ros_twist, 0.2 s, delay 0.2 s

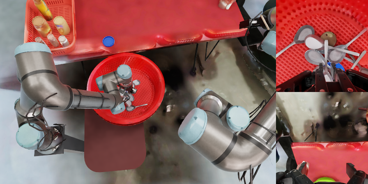R 371 -549 422, 49 0 -87, -3 100 -1, 87. L 288 33 -73, 0 0 -100, 51 86 0, 22. Camera -151 -7 1116, 34 -2 -94, -9 -100 -1

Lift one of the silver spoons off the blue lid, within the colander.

right_twist: {linear: {x: 0.000, y: 0.000, z: 0.000}, angular: {x: 0.00, y: 0.00, z: 0.00}}
right_gripper: {position: 0.087}
left_twist: {linear: {x: 0.001, y: 0.002, z: 0.000}, angular: {x: 0.00, y: 0.00, z: 0.00}}
left_gripper: {position: 0.021}
